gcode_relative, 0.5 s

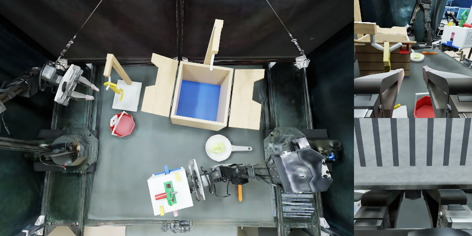R -132 32 148, -24 96 16, 97 24 -1, 22. L 209 320 215, -31 -95 -5, -95 30 7, 26. Camera -1 1 881, 17 2 -98, 0 -100 -2

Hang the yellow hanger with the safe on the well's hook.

T1 G91 G1 X0.0 Y0.0 Z0.0 A0.0 B0.0 C0.0 S0.0
T2 G91 G1 X33.8 Y-6.6 Z-44.8 A-1.9 B-3.5 C8.8 S27.2
